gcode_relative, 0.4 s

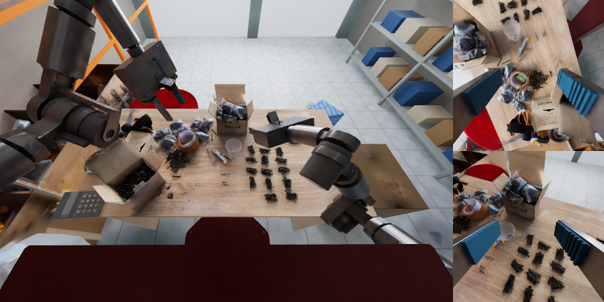R 434 -126 213, 70 26 -67, 35 -94 0, 74. L 449 169 290, -11 -29 -95, -94 34 0, 74. Base. Head 0 57. Camera 63 1 634, 54 0 -84, 0 -100 0

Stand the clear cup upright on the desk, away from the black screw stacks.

T1 G91 G1 X8.3 Y28.8 Z-21.2 A0.6 B-3.8 C1.0 S74.0
